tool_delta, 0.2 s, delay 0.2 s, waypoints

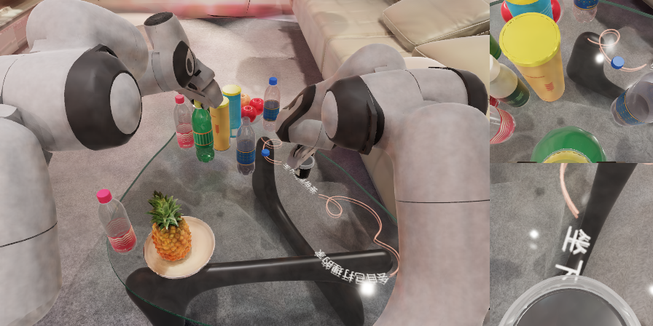R 198 693 797, -13 99 11, 66 0 75, 78. L -138 490 825, 21 94 27, 79 1 -62, 30. Camera 760, 0 66 75, 100 0 0

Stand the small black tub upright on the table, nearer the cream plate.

R500500500500501500499 L497501502500499500492
